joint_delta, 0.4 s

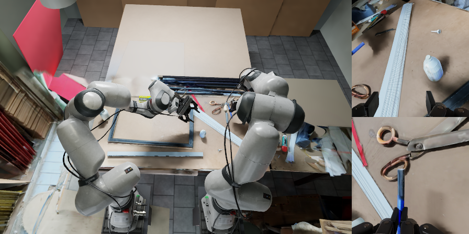R joints -15 32 -7 -107 32 117 -48, 548 -370 82, -9 48 -87, 7 -87 -48, 8. L joints 38 58 -63 -123 -2 154 124, 481 -132 103, -20 -75 -63, -78 52 -36, 69. Camera -136 9 1169, 50 -1 -87, 2 -100 3

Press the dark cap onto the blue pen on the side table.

R490523473533466517511492 L513533509497445451444499
